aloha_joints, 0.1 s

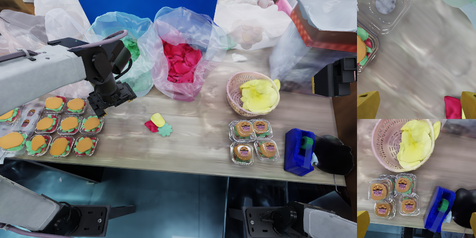R joints -12 77 97 -84 -5 -12, 274 -351 310, 44 0 -90, 3 -100 1, 94. L joints -22 104 81 -62 -11 -58, 345 210 109, 16 15 -98, 61 -79 -2, 77. Camera 53 -3 569, 46 0 -89, 1 -100 1
[-0.377, 1.819, 1.422, -1.079, -0.193, -1.019, 0.82, -0.205, 1.346, 1.693, -1.470, -0.088, -0.212, 1.00]

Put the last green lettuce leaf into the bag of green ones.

[-0.479, 1.872, 1.506, -1.130, -0.158, -1.205, 0.82, -0.205, 1.346, 1.693, -1.470, -0.088, -0.212, 1.00]
